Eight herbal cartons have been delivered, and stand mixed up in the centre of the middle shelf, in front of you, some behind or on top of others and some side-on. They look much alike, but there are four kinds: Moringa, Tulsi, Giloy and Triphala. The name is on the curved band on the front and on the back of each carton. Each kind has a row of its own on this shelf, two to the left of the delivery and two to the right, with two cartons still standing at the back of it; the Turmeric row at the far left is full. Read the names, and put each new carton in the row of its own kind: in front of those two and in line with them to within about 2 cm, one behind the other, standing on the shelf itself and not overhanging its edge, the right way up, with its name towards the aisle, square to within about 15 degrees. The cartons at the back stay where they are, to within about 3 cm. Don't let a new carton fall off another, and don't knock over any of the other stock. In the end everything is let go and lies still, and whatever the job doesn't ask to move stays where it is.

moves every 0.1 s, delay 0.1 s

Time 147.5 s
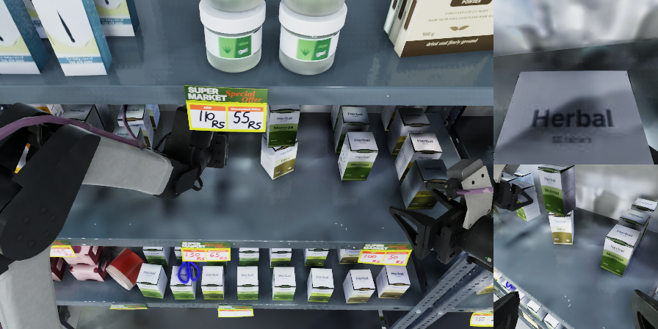C551 R564623332446531578582500557079 L479647388509552585599501489054

hold
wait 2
L491495493501500499490
L482489486503501498490
L473489478503501498490
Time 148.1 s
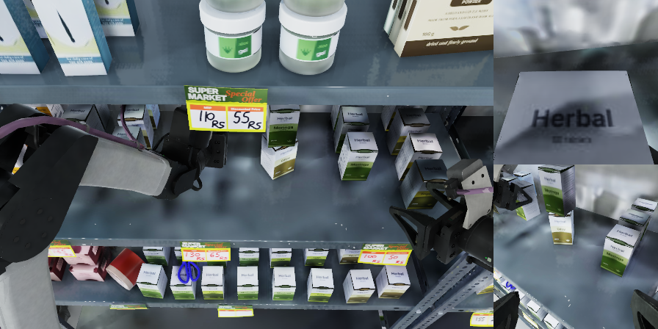C551 R564623332446531578582500557079 L477647385510552585599500488054

L470489476503501499490
L477492481
L478496480
L476499478
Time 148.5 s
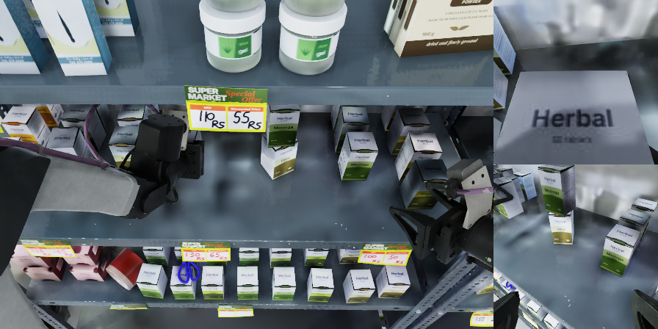C551 R564623332446531578582500557079 L467644378510550586599500489053

L472500475
L468500476
L468499479501501500490
L469500481
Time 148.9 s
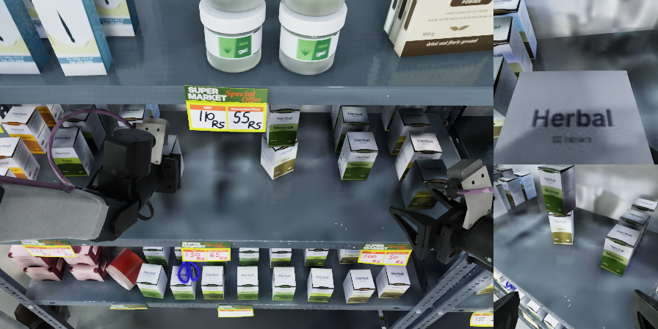C551 R564623332446531578582500557079 L455644369508550586600500491053

L467502485500501500490
L466503489499501500490
L465504491499501501490
L465505493498501501490
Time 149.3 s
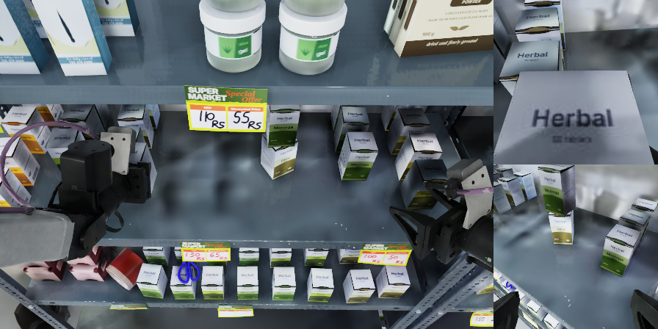C551 R564623332446531578582500557079 L441643364504549587600500495053

L465507494497501500490
L466508495496502500490
L467510498495502500490
L468511500495503499490
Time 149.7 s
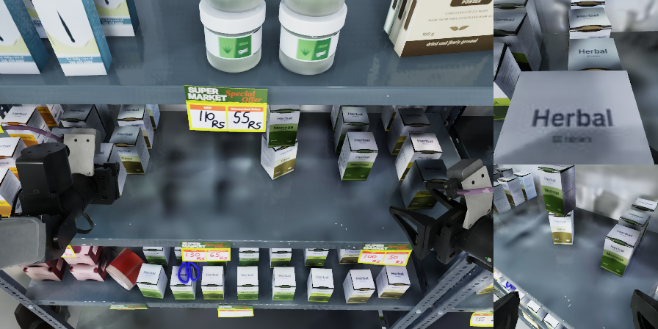C551 R564623332446531578582500557079 L426643363500549587600501500053

L469510504495503499490
L468509507496504499490
L467507508497504499490
L478506507498505499490
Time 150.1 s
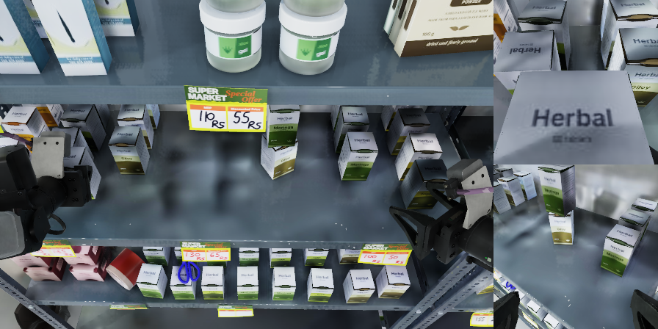C551 R564623332446531578582500557079 L413645363497550586600501503053

L482505510500505499490
L482504513502505500490
L486510513501505499490
L488515510501504499490
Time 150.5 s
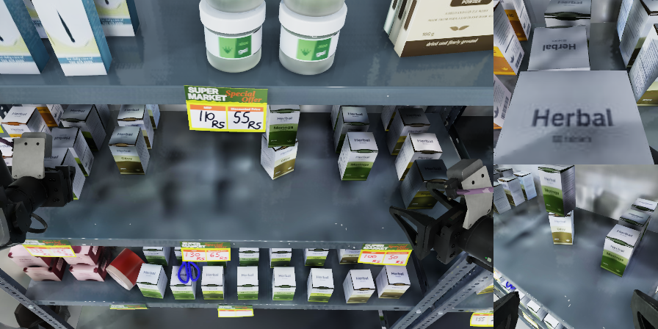C551 R564623332446531578582500557079 L404648363497551586600501503053

L499518507501504499490
L504518504501504499490
L505517502500503499490
L506517499499503498490
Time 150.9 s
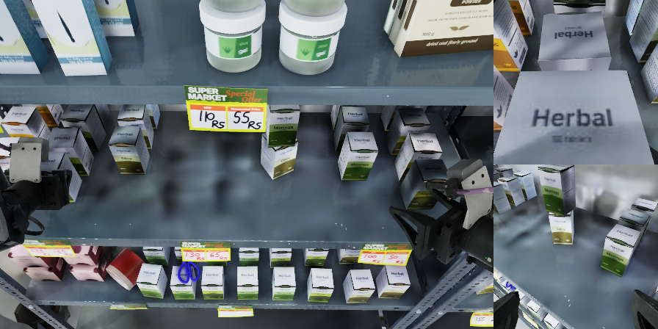C551 R564623332446531578582500557079 L403651364498550586600502501053

L506517499498503498490
L506517499499503498490
L505518499499502498490
L505518499498502498490
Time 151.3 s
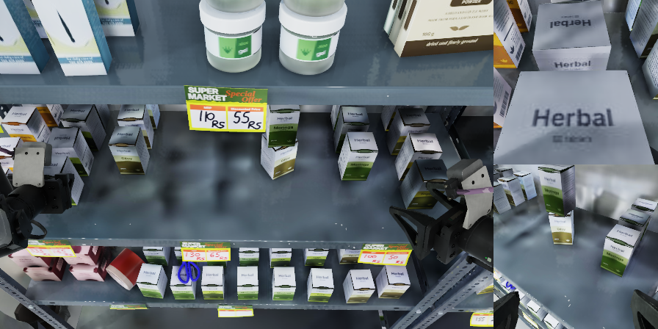C551 R564623332446531578582500557079 L404654364499550586600502501054

L504512501498502498490
L503506503498501498490
L503506502498501498490
L503506502498501498490
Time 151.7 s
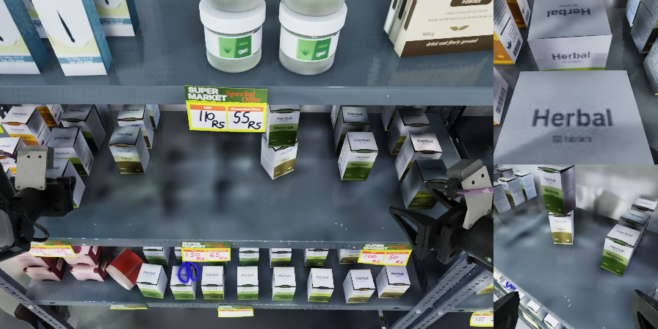C551 R564623332446531578582500557079 L404655364499550586600502501054

L502507502498501498490
L502507502498501498490
L502506502498501498490
L503506502498501498490
L503507502498501498490
L503507502498501498490
L502507502498501498490
L502506502498501498490
L502506502498501498490
L503506502498501498490
L502506502498501498490
L502507502498501498490
L502507502498501498490
L503507502498501498490
L503506502498501498490
L503506502498501498490
L502506502498501498490
L502507502498501498490
L502507502498501498490
L502506502498501498490
L503506502498501498490
L503506502498501498490
L502507502498501498490
L502507501498500498525
L502507502498501498524
L502507502498501498517
L502508501497500497500
